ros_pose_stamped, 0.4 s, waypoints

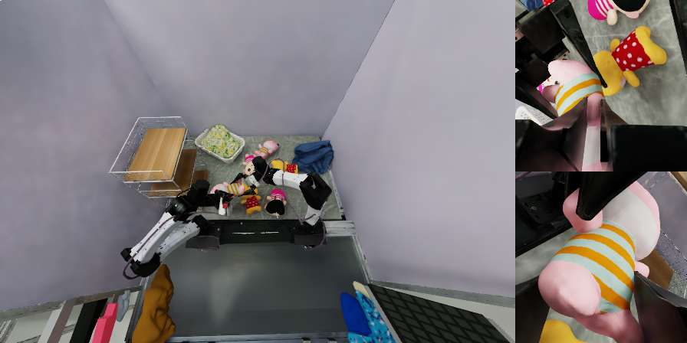R 181 110 195, -54 83 -14, 67 52 53, 78. L 121 128 234, 21 -83 -51, -78 18 -61, 14. Camera -174 10 971, 52 -2 -86, -2 -100 1
right_pose: {position: {x: 0.1815, y: 0.1101, z: 0.1947}, orientation: {x: -0.161, y: -0.736, z: -0.464, w: 0.466}}
right_gripper: {position: 0.0781}
left_pose: {position: {x: 0.1209, y: 0.1282, z: 0.2339}, orientation: {x: 0.430, y: -0.755, z: 0.477, w: 0.132}}
left_gripper: {position: 0.0139}

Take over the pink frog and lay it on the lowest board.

right_pose: {position: {x: 0.1809, y: 0.1103, z: 0.1941}, orientation: {x: -0.160, y: -0.735, z: -0.465, w: 0.466}}
right_gripper: {position: 0.0332}
left_pose: {position: {x: 0.1205, y: 0.1283, z: 0.2335}, orientation: {x: 0.430, y: -0.756, z: 0.476, w: 0.132}}
left_gripper: {position: 0.0355}
